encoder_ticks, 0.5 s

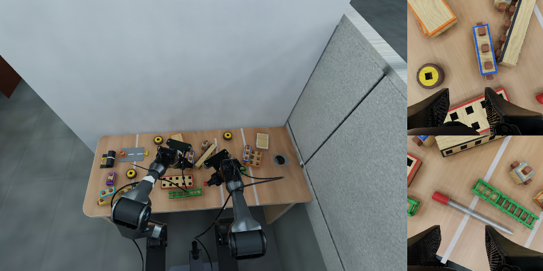R joints 2 63 -42 0 60 -26, 206 -139 124, 25 4 -97, 48 -87 9, 52. L joints -22 81 -51 1 46 0, 288 56 110, 32 -11 -94, -34 -94 -1, 43. Camera -173 -37 1026, 56 -3 -83, -4 -100 0
2076,2766,1574,2049,2726,1757,52,1797,2967,1466,2060,2573,2045,43

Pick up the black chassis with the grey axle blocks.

1908,2745,1495,2032,2728,2073,53,1693,3159,1325,1991,2530,2213,44
